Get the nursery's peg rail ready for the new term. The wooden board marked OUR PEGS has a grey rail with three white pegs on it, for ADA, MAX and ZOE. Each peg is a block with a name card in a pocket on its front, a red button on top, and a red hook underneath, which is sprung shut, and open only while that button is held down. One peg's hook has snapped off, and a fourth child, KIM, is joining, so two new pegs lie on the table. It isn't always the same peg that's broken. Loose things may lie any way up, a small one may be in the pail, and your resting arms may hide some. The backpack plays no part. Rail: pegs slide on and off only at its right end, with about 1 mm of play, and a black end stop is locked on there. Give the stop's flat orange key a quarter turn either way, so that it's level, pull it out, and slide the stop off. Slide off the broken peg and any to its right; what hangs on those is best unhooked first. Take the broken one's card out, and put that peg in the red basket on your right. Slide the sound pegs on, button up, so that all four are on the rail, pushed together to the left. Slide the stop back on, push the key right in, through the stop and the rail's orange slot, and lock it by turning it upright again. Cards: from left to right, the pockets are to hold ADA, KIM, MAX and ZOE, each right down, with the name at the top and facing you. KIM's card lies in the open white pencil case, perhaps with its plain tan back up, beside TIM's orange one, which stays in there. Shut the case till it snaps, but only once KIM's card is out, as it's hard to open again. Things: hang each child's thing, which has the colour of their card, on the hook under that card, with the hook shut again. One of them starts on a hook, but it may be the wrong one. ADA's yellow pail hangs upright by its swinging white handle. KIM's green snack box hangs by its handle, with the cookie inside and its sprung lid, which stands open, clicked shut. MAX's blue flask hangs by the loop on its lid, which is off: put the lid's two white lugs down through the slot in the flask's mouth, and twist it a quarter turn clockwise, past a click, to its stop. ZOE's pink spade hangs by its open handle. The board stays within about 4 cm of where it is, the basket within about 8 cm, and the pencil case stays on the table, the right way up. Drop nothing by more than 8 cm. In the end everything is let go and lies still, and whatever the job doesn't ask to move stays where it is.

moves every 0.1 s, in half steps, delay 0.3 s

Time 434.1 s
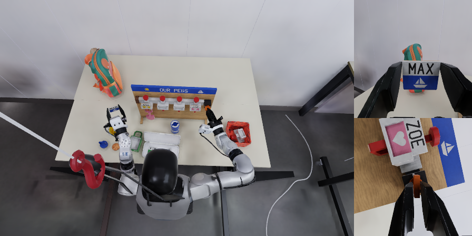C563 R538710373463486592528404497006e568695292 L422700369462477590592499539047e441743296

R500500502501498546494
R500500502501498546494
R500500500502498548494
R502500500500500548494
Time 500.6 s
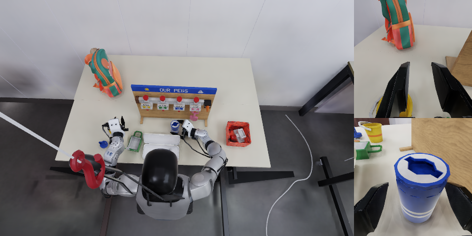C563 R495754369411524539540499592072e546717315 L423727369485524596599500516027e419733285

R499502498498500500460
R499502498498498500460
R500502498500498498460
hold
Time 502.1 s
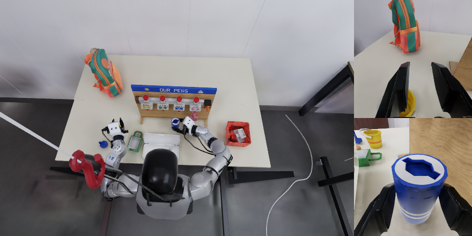C563 R495746369411526538539499592049e549710315 L421722363473513595596500528027e422736281

R501494502 L486474451523462500500
R501494502 L485478453521460497500e520512495
R503494505 L485482455518460494500e517510504
R501496504 L486486457515460491500
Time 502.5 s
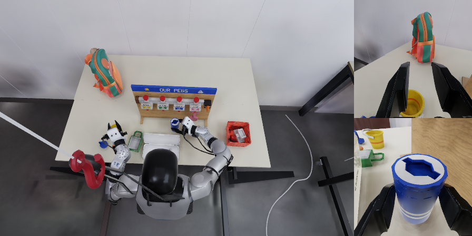C563 R494747368411526538539499592049e550709315 L417716355451500587587495549027e426739278

R501496502 L487494462514460487500
R500496502 L488502466510462484500
L487512472507462481500
L486518474503462478500
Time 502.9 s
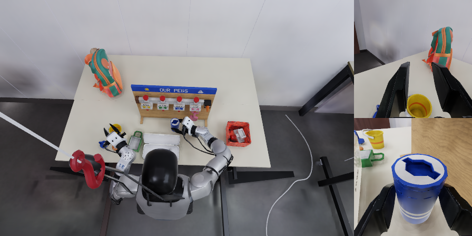C563 R495747368411526538539499592049e550709315 L414713348433494574574486566027e430741280

L487522478500464475500e567516538
L488524481498466475500e572512541
L485524478495468472500
L485522478493470471500
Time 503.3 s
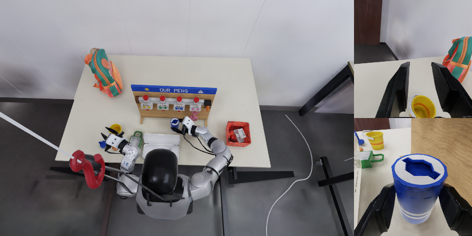C563 R495746369411525538539499592049e550709315 L411714342416501554551471581027e439744287

L488524481490474466500
L491526485488478464500e567478560
L491528487485482463500
L490528483483484463500
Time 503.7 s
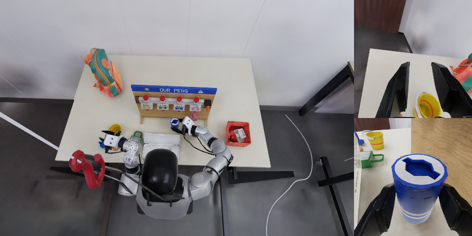C563 R495746369411525539539499592049e550709315 L407716338408518534526464590027e450743297

L491532487481488462500
L493540494479494462500
L491548502476498463500
L493554511475502461500
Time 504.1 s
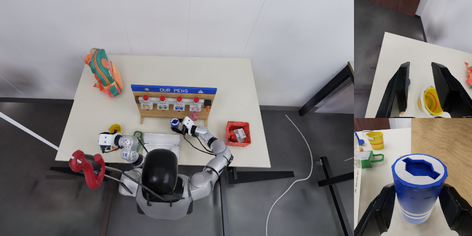C563 R495746369411525539540499592049e550709315 L405720335411540523508464593027e458738307

L495556519474506463500
L494558523476510463500
L495560528476514465500e491462529
L497552534481516470500e490464524
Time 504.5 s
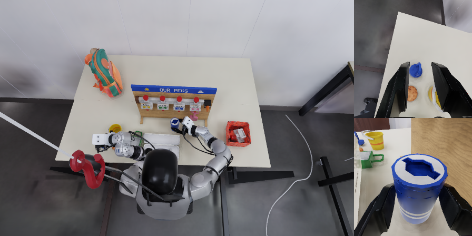C563 R495746369411525539540499592049e550709315 L402729333425566511493477597027e461728317

L501540527481514479500
L499528529486514488500
L500516531491514494500
L500510531495514497500
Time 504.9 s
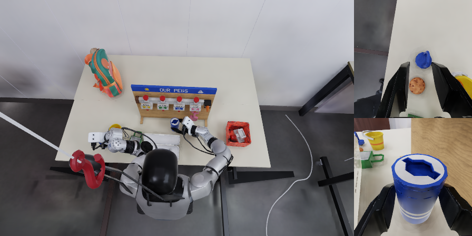C563 R494746369411525539540499592049e550709315 L401740335440580504493490599027e459722321

L499506529497512497500
L497502526498512500500e498486508
L497500526498512500500e500486508
L498498522496510501500
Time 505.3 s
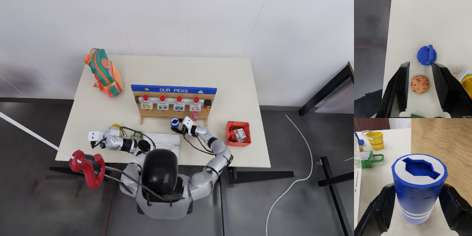C563 R495746369411525539540499592049e550709315 L401746337448586500496498600027e457721322

L499498527496512501500
L499492527499510504500
L498486524502510507500
L498482522504508507500
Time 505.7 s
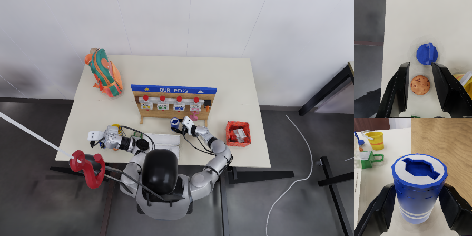C563 R495746369411525539540499592049e550709315 L401749338452588498498500600027e456720323

L497480520502508507500
L498480518502508507500
L499480520502508509500
L499482518502508507500
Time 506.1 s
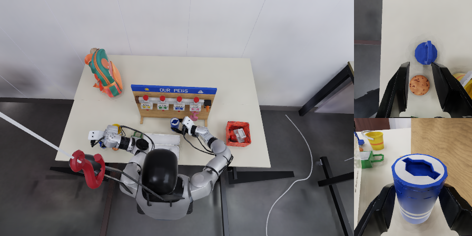C563 R495746369411525539540499592049e550709315 L400750338454589498498501600027e456720323

L499488512503504505500
L500494506
L501498504
hold
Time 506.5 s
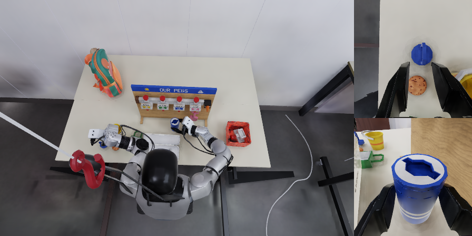C563 R495746369411525539540499592049e550709315 L400748340451587500501501600027e456720323

hold
hold
hold
L491514502
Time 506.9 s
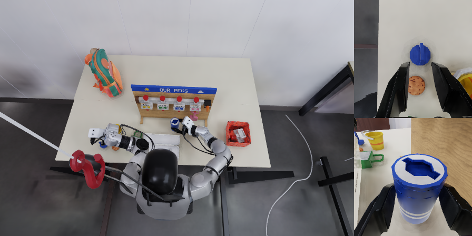C563 R495746369411525539540499592049e550709315 L400748341450587501502500600027e456720323

L484526504
L481532503
L484526504
L487522501
L488520499
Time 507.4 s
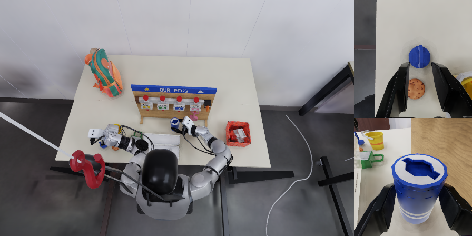C563 R495746369411525539540499592049e550709315 L398751341450587501502500600027e454721323

L488518497
L488518497
L488518497
L489516495
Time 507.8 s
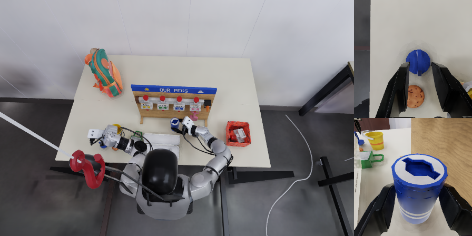C563 R495746369411525539540499592049e550709315 L397754342450587501503500600027e453723321

L493510496
L495506495
L495504495500496500473
L496504493500496500473
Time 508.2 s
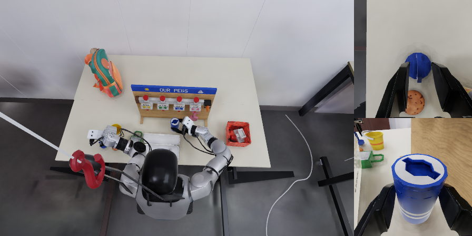C563 R495746369411525539540499592049e550709315 L395756342450587502503500600027e452724321

L496504493498496500487
L498504493
L498504493
L499504496
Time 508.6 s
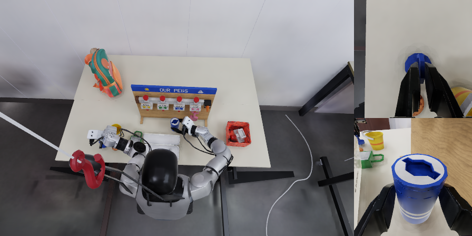C563 R495746369411525539540499592049e550709315 L395756342450587502502499600005e452725321

L501504496
L501504496
L501504496
L501504496
L501502496
L500502498
L501504496
L502504499
R520486486504496491490 L498474500501502502496
R539470475509492480490 L493444502503502505496
R539470467510488476490 L490430506506502508496
R533478459509486473490 L473426516514504518496
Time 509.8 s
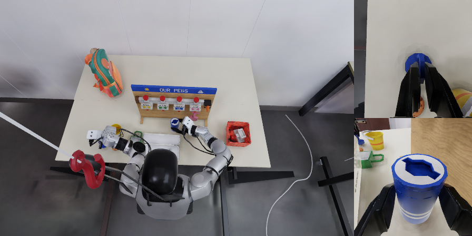C563 R495746369411525539540499592049e550708315 L395756342450587501501499600005e451724321

R539480460512486470490 L461428523520506528496
R529484468510488476490 L465442522518506525496
R528488470509486473490 L467440531524508529496
R529484468510484468490 L464434536527510532496
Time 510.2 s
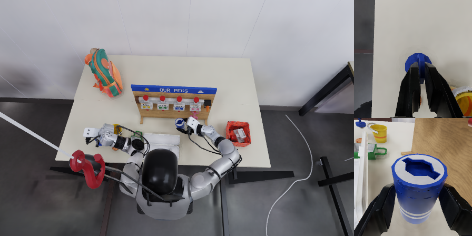C563 R503739365413534537534486593049e556700311 L392747343446584505502496600005e450721323

R530482471516484463490 L463422540529514538496
R526490471516484461490 L470416544531518539496
R515498473514482460490 L484416546529522540496
R516498477514484460490 L491416545527524540496
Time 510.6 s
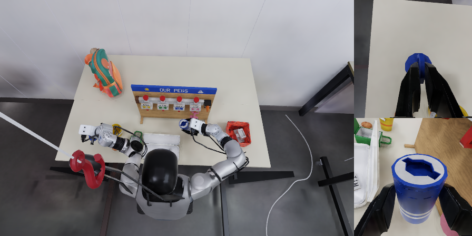C563 R510733361419547534522470593049e560691306 L385737347432571518510484598005e447723321

R516498479514486460490 L503420544523526539496
R516498479516486461490 L511420544524528537496
R513498481516484461490 L526428544520530536496
R511498482516484461490 L535430542518532535496
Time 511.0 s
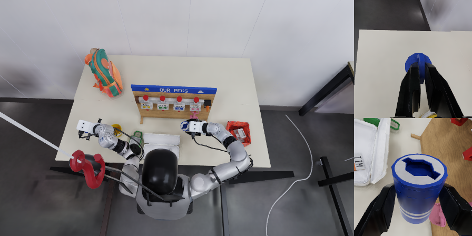C563 R511730357425559532506458591049e562686302 L382727353423554534525476594005e444726319

R503504488516486461490 L548440539516534535496
R497508495516486461490 L557446535514536533496
R485512500518486461490 L569456530513538530496
R478510505520486462490 L578466528509538529496
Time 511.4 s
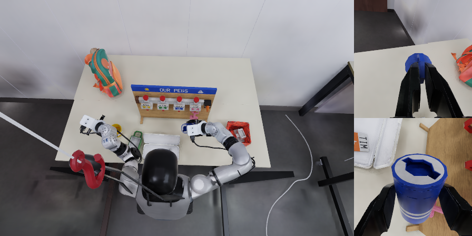C563 R513728354438572533485448584049e562681299 L387717361422532554549477584005e442730314

R468514511520486464490 L585478522508538527496
R467518514519486466490 L589484514506536524496
R477514517515492475490 L566484507508526518496
R491504512512498486490 L566490500506524516496
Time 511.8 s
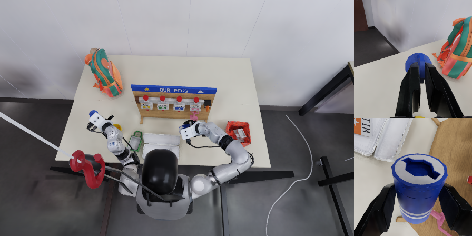C563 R509729354450580534467446578049e560679301 L397713365430520569567484572005e442735310

R500498508507502496490 L571496495507526514496
R500498506 L574498492507526514496
R502496507 L575494488510526511496
R502496507 L579492483512526509496
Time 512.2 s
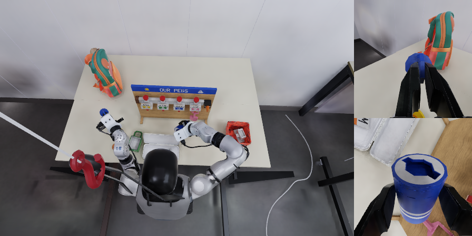C563 R505732355459583537456446572049e556677306 L410713366442512580580492559005e443739304

R502496507 L584494480513528507496e496518451
R503498505 L555490485511518505496e490510466
R501498504 L555488485512518501496
L562490483515522500496
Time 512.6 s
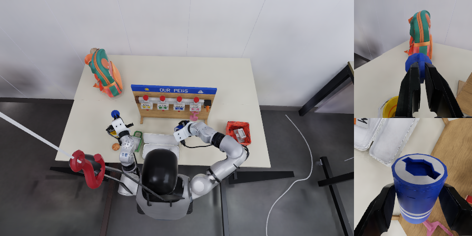C563 R505732355459583538456446572049e556677306 L426715364458506590590498543005e443743296

L573494479515526500496
L575492482515528498496
L575492482516528496496
L564494485514526495496
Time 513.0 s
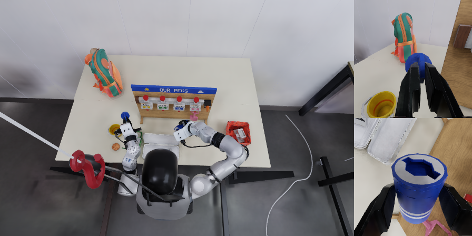C563 R505731355459583539456445571049e556677306 L437716362469503595595498531005e443745290

L564494483514528493496
L567494482514530493496
L553494485512524495496e483496479
L554492481512526495496e480494481
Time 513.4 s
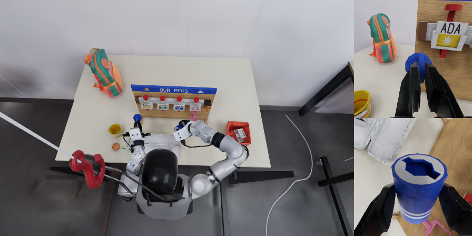C563 R505731356459583539456445571049e556677306 L452718360490498600599494510005e441746282

L560496476510532492496
L547496479508524492496
L548494475511526490496
L553498470511532490496
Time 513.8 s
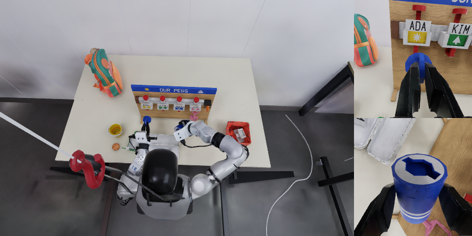C563 R505731356459583539456445571049e556677306 L465719356509494599599492490005e439745278

L537498476508524494496
L538500472510524494496
L544506466508530494496
L532506471507524496496
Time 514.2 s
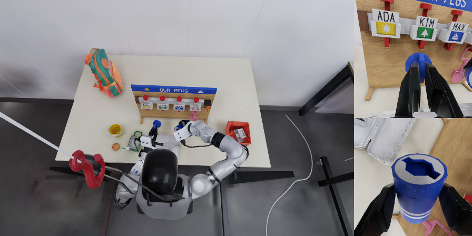C563 R505731356459583539456445571049e556677306 L475721352528491596595487471005e437744273

L526502470507522496496
L523506467507522496496
L523508465507524496496e479488484
L511498480507514496496e485492494
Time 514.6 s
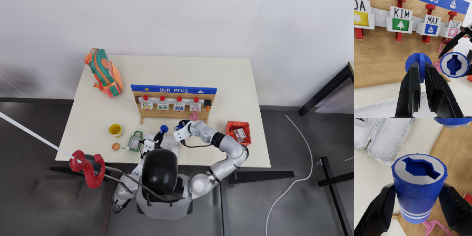C563 R505731356459583539456445571049e555677306 L483724347544489589588485455005e435743270

L506496483505512495496
L504498483503510495496
L505500481503510495496
L502498484503508497496
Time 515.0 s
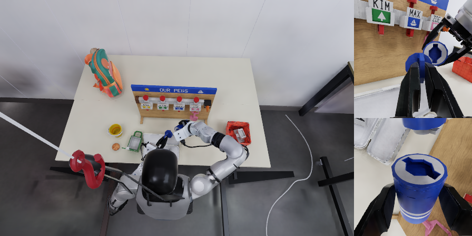C563 R505731356459583539456445571049e555677306 L487727342555487583582486444005e432741268

L501496488505508497496
L501496490505506497496
L499496489503506497496
L499496489503506497496
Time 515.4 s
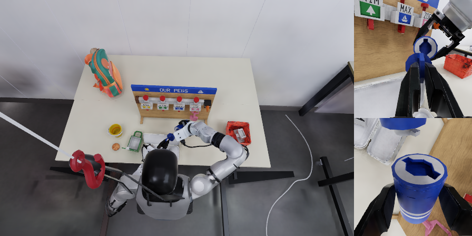C563 R505731356459583539456445571049e555677306 L489729338561487578577485438005e431740267

L498494493
L494490499
L492490500
L491488502
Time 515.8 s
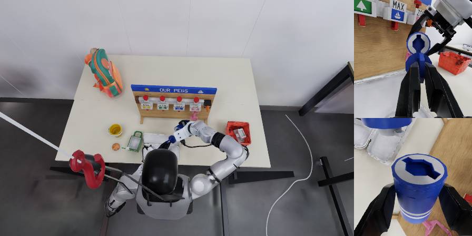C563 R505731356459583539456445571049e555677306 L491730336565486575573484434005e430740267

L491488502505496497496
L491488504
L491490504
L493492502
